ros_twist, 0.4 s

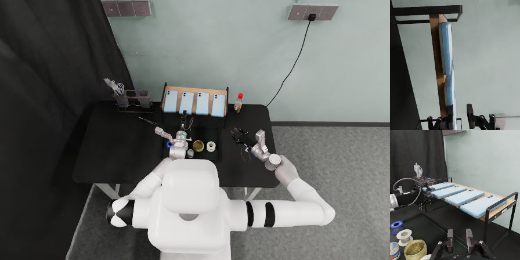R 483 -233 196, 71 70 0, 70 -71 0, 22. L 616 44 173, 99 -10 0, 0 0 100, 22. Camera -173 -7 1263, 53 -1 -85, 1 -100 1

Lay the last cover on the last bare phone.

right_twist: {linear: {x: 0.000, y: 0.000, z: 0.000}, angular: {x: 0.00, y: 0.00, z: 0.00}}
right_gripper: {position: 0.022}
left_twist: {linear: {x: -0.091, y: 0.014, z: 0.051}, angular: {x: 0.00, y: 0.00, z: 0.00}}
left_gripper: {position: 0.022}
